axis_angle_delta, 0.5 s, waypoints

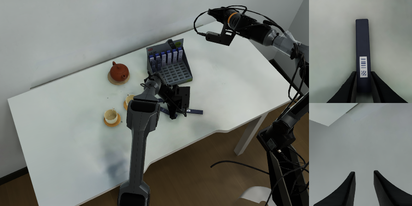R 445 -295 337, 82 -30 -49, 47 84 27, 26. L 296 -58 13, -31 -47 -83, -83 56 -1, 17. Camera -250 365 1123, 48 -25 -84, -46 -89 0

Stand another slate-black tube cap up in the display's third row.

right position: 0.0 0.0 0.0; gripper: 2.5
left position: 0.2 0.1 3.4; rotation: 0.44 -0.78 -0.45 5.4; gripper: 0.3
